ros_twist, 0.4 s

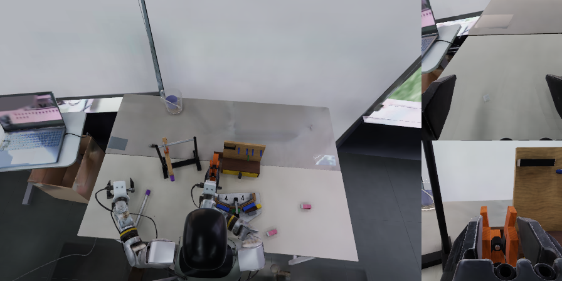R 357 -11 119, 99 -12 9, -12 -99 0, 30. L 319 406 62, 90 32 -30, 26 -94 -22, 81. Camera -90 -17 1136, 51 2 -86, 4 -100 0

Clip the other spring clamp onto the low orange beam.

right_twist: {linear: {x: 0.000, y: 0.000, z: 0.000}, angular: {x: 0.00, y: 0.00, z: 0.00}}
right_gripper: {position: 0.060}
left_twist: {linear: {x: -0.053, y: -0.074, z: 0.035}, angular: {x: -0.13, y: -0.12, z: -0.52}}
left_gripper: {position: 0.036}
